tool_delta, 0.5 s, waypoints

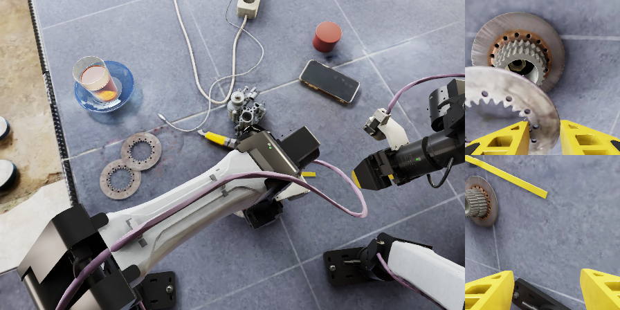R 265 582 144, -46 89 -6, 82 45 35, 49. L 48 614 81, 5 99 -15, 43 -15 -89, 22. Camera 694, 0 95 30, 100 0 0

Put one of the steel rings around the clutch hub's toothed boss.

R500500500500499500499 L527522503499504494494
